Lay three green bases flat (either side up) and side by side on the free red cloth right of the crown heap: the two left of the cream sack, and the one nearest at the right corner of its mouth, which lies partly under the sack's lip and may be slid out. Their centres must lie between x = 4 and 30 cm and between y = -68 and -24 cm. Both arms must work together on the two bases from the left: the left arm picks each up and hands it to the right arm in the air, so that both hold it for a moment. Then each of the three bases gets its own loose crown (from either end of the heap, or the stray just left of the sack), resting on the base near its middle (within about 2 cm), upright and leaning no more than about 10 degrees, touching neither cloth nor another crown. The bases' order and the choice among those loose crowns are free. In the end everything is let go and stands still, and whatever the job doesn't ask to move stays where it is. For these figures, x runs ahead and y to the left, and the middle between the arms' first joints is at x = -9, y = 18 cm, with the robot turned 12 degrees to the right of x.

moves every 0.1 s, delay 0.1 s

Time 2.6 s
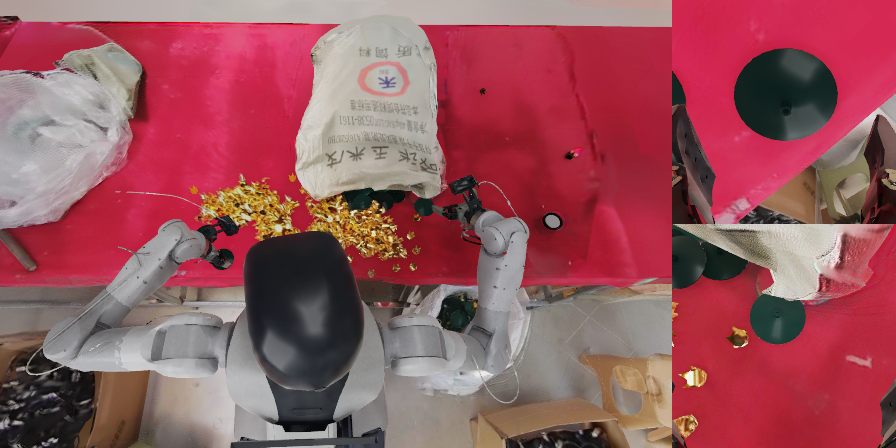C567 R596752380468557575591498541127e606748264 L409784340516597516569501428096e358713263

R501502499 L499521498
L501516499
L501511499
L500506500
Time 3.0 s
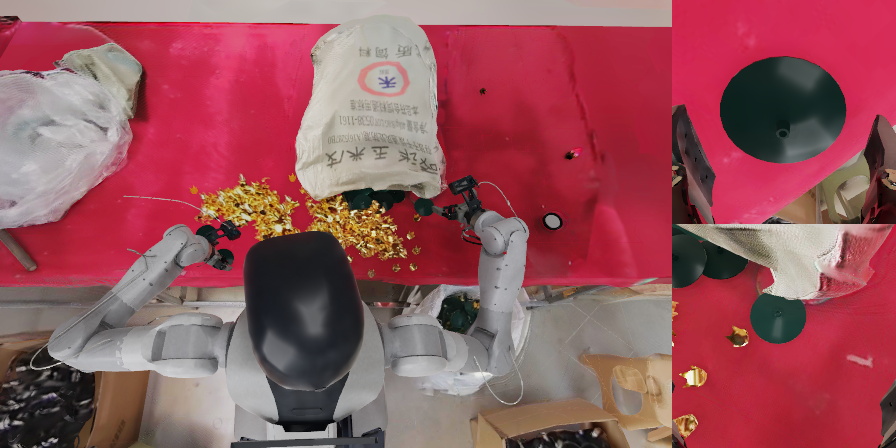C567 R597752380468558575591498541127e607747263 L409791340515598516569501428096e359715263

L500503500
Re504493497 Le499495503
Re504494497 Le499495503
L498501500500500501460
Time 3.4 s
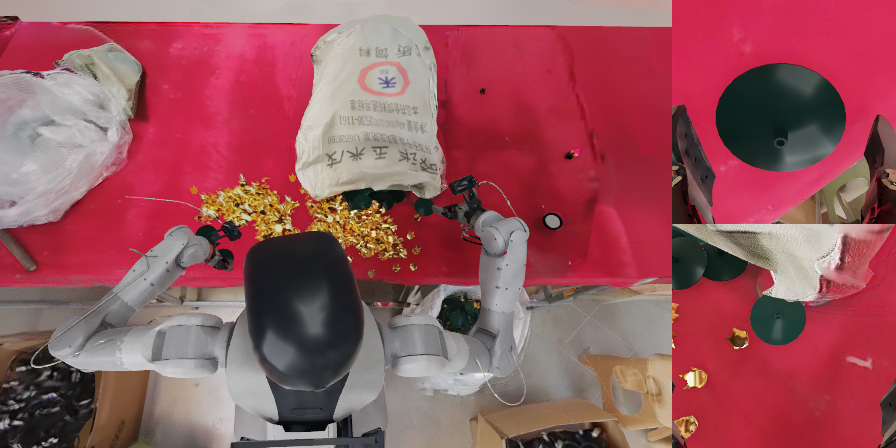C567 R597752380468557575591498541127e608745262 L409792340515598516569501428096e359715263

L499501500500500500460
L500500500500500500460
L500499500500500500460
L500499499500500500460
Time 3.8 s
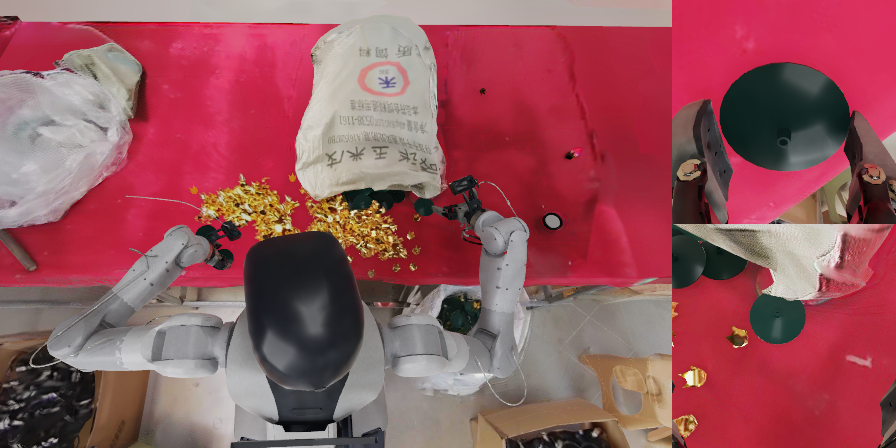C567 R597752380468558575591498541127e608745262 L409792340515598516569501428072e359714263

L499499500500500500460
R493498499498499504500 L501494501501500499490
R487496498496499508500 L503487501501501498490
R478495496493498512500 L505479502502502497490
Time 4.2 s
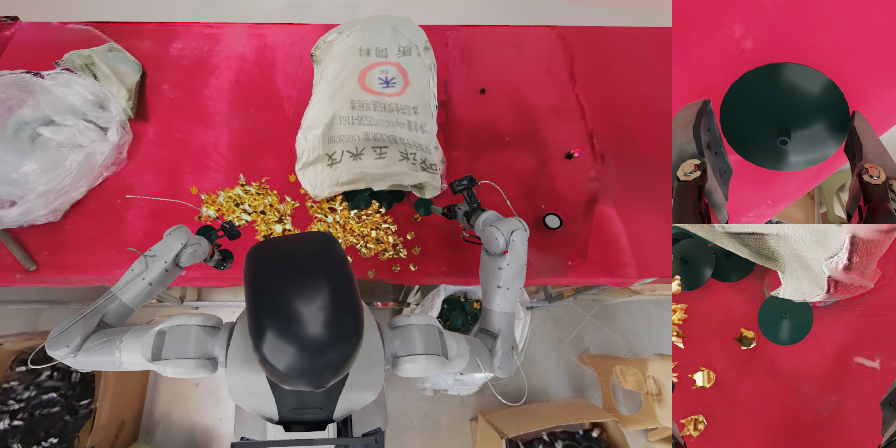C567 R595751380466557574591501541127e609744262 L409791339516597516569500428072e359714263

R470494495490497516500 L507474503503502496490
R465493494489497519494e510484507 L512468505504503495490
R463493494488497520494e510483506 L517465505504504493490
R463495493487496520494 L524465507505504492490
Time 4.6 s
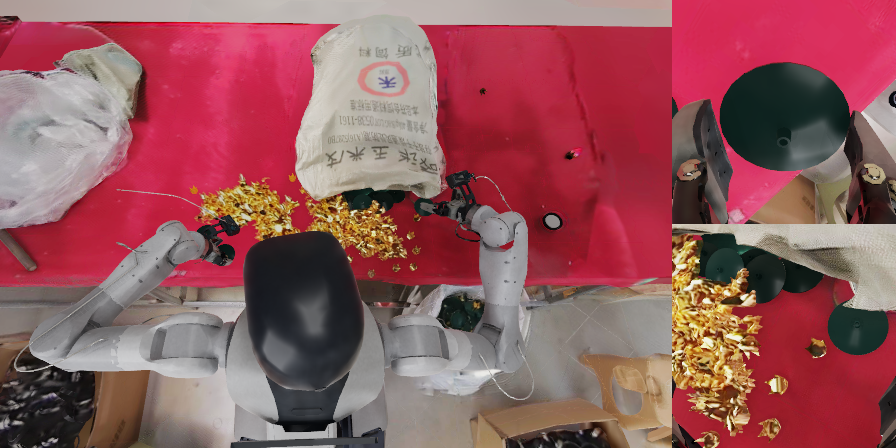C567 R581748378447555564585532542124e611740265 L414778341525595519567497426072e357704263

R462495493487496521500 L527467509505504492490
R462493493487497521495 L532469510505504490490
R461493493487496521500e501496507 L534470512506504490490
R461492493488496521495e500498507 L536471511506504491490
